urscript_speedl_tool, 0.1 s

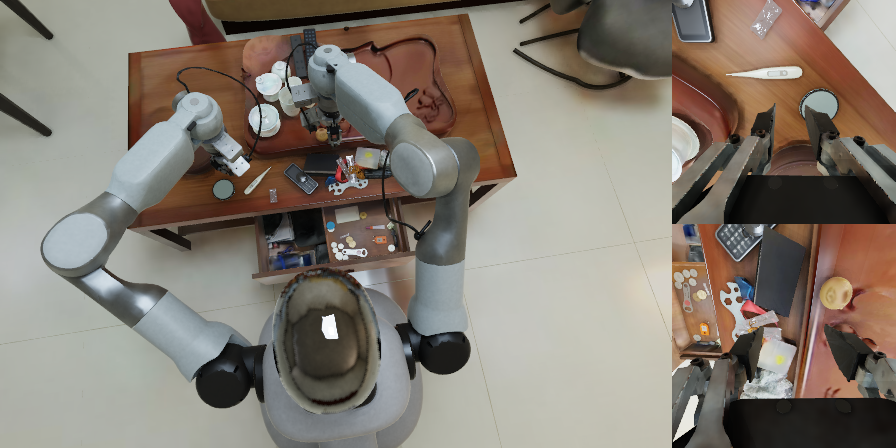R -13 963 516, 1 100 -1, -19 1 98, 58. L -296 989 422, 0 100 0, -67 0 -74, 28. Camera 1398, 0 97 25, 100 0 0

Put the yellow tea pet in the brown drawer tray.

speedl(in_tool([0.013, 0.158, 0.053, -0.03, -0.08, -0.10]), a=5) # right
rq_move(96) # right
speedl(in_tool([0.000, 0.000, 0.000, 0.00, 0.00, 0.00]), a=5) # left
rq_move(179) # left
